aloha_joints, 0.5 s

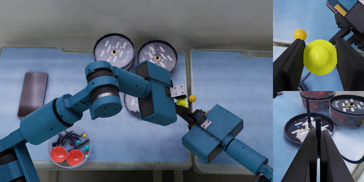R joints 97 -69 31 104 -16 -25 -144, 400 -127 81, 66 65 -38, 70 -71 -1, 2. L joints -112 -107 153 -96 -22 79 10, 401 -121 141, 8 -66 -75, -99 -13 1, 29. Camera 59 -6 984, 41 1 -91, 2 -100 0
[-1.949, -1.871, 2.664, -1.676, -0.383, 1.386, 0.177, 0.41, 1.693, -1.201, 0.547, 1.811, -0.272, -0.443, -2.515, 0.03]

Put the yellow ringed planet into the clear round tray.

[-2.026, -1.819, 2.724, -1.861, -0.420, 1.869, -0.049, 0.25, 1.681, -1.186, 0.550, 1.832, -0.276, -0.445, -2.515, 0.36]
